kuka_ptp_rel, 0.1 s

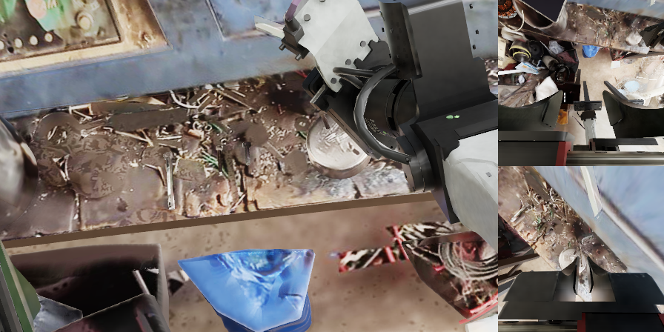R joints 0 103 60 -1 -25 -27, 445 -96 58, 65 42 -63, 59 -81 6, 15. L joints 11 84 110 -86 6 10, 274 189 307, 50 -2 -87, -3 -100 0, 87. Camera 140 -43 714, 39 8 -92, -24 -95 -18

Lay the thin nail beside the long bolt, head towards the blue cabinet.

R: PTP_REL {A1 -0.04, A2 0.12, A3 0.01, A4 -0.01, A5 -0.03, A6 -0.04}
R: GRIP(14.5)
